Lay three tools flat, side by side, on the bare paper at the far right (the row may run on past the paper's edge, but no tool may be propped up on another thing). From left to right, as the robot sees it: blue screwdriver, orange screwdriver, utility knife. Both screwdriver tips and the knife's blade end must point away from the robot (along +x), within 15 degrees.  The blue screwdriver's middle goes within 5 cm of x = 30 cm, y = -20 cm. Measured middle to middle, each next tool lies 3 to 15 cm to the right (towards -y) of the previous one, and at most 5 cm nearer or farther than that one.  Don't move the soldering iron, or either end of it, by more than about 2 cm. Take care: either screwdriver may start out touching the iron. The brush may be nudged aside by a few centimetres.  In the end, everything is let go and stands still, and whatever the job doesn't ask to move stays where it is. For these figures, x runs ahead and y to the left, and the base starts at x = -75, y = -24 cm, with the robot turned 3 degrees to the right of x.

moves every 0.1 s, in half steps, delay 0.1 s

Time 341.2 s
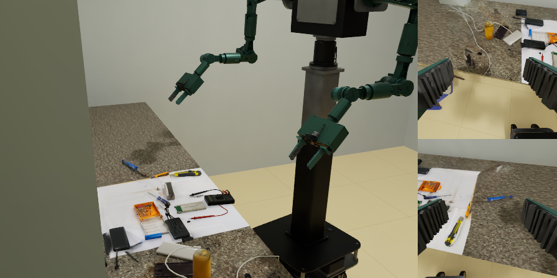C520 R453633759437566459448503585080e558585829 L577636566438568462447499585080e686584630 E500554

B510510520
B510510520
B507507515
B505505509
B503503505
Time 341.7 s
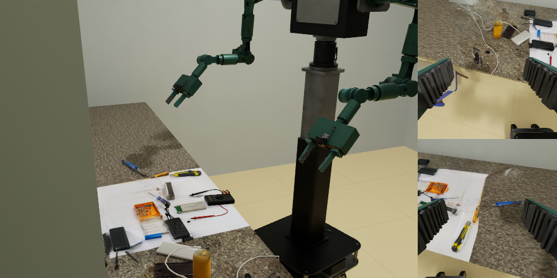C520 R451633746439566457444503583080e554585821 L584636559440568459443499582080e689584628 E500554

hold
hold
hold
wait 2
R505510493503502495500 L497504498
R508520489506506487500 L493508495
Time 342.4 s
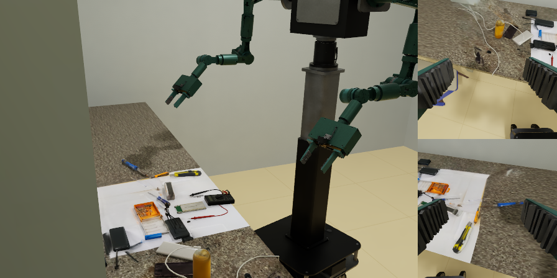C520 R451633744440567457444503583080e553585819 L585636559440569459442499582080e690584628 E500554

R509520484506506487500 L493510495
R507520483506506487500 L493508495
R506516487505504489500 L495506497
R506516487506504492500 L493506495
R506520487507506490500 L493508495
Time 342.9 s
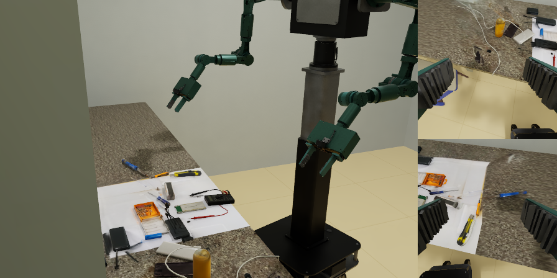C520 R453638741446576464448503585080e551585808 L584639558440569459443499582080e688584627 E500554

R508522486506506487500 L493508495
R506522485506506487500 L493508495
R506518485505504489500 L493508495
R506518487505504489500 L493508495
R506522487505506489500 L493508495
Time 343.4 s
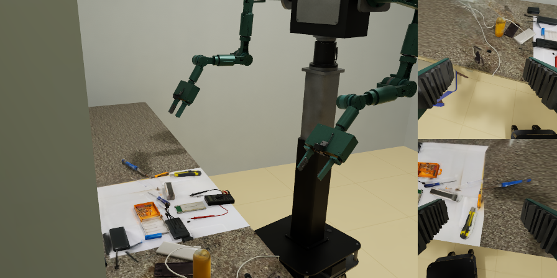C520 R455644737453583472453503588080e549584798 L582641557440569459443499582080e686584627 E500554

R508522486505506489500 L493506495
R508522486507504490500 L493506495
R508522486507504490500 L495508494
R504512491503504492500 L497506498
R503512490503504492500 L497504498
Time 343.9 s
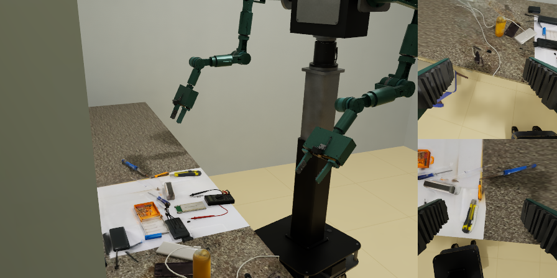C520 R457650734460589478457503590080e545581790 L581644556440569459443499582080e684584626 E500554

R505522489506504492500 L495506497
R506524487506504492500 L493506495
R506522487504504491500 L493506495
R506522487505504489500 L493506495
R505522489504504491500 L495506497
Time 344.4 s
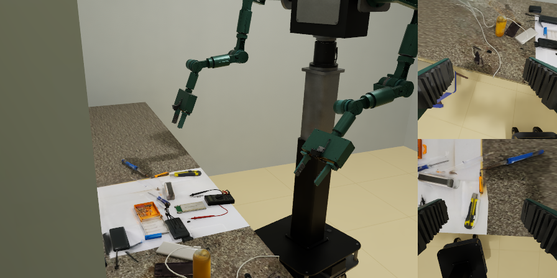C520 R459657731467593484461502592080e541578783 L580646555440569459443499582080e683584625 E500554

R504520488505504493500 L495506497
R505522489506504492500 L495506497
R504522488504504491500 L495506497
R503522490504504491500 L495506497
R505524489506504492500 L496506495
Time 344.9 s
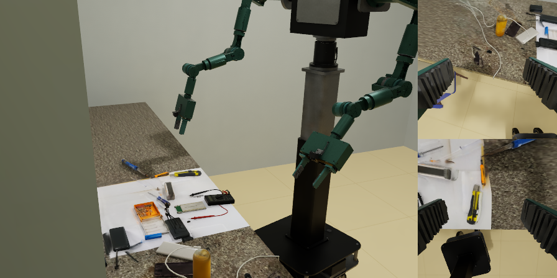C520 R461663728476596490465501594080e535573776 L578647554440569459443499582080e681584625 E500554

R505524489506504492500 L496506495
R501516491503502492500 L495504497
R501518491503502492500 L495504497
R504522491505504493500 L495504497
R503520490505504493500 L495506497
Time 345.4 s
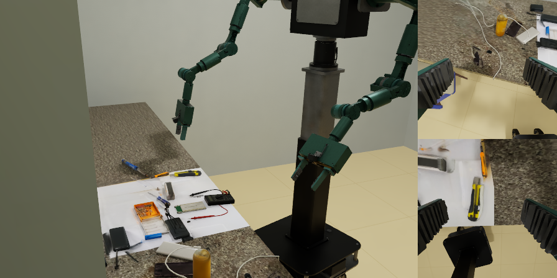C520 R463670726483598495468499595080e525566770 L577649553440569459443499582080e679584624 E500554

R501522488505502493500 L495506497
R501522488505502493500 L497506498
R499526487503504492500 L497510498
R503528490503504492500 L497510498
R499518492 L497508498
